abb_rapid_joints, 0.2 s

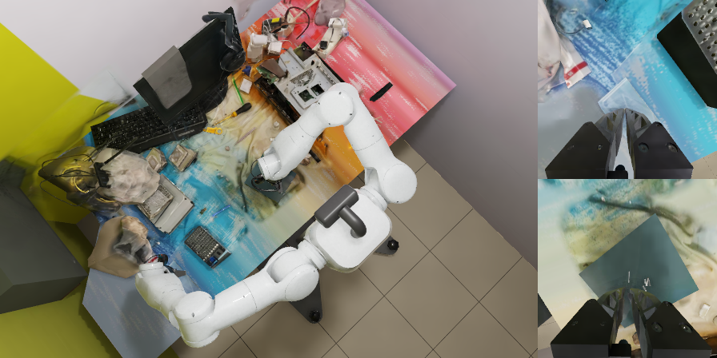R joints -157 83 136 -109 127 42 -16, 294 0 64, -1 0 -100, 94 -35 -1, 10. L joints 128 25 -74 -81 -67 21 -36, 281 561 32, 0 0 -100, -57 -82 0, 1. Camera 87 207 1494, 15 -13 -98, -66 -75 -1
T_ROB_R: MoveAbsJ [-157.2,82.7,135.7,-109.4,127.2,41.9,-16.3], vmax, fine, tool0;
T_ROB_R: g_MoveTo 10.1;
T_ROB_L: MoveAbsJ [128.0,25.2,-73.5,-81.1,-67.1,21.2,-36.3], vmax, fine, tool0;
T_ROB_L: g_MoveTo 0.9;

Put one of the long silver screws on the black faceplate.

T_ROB_R: g_MoveTo 10.0;
T_ROB_L: MoveAbsJ [129.1,24.8,-74.3,-80.4,-66.9,20.8,-36.3], vmax, fine, tool0;
T_ROB_L: g_MoveTo 0.2;
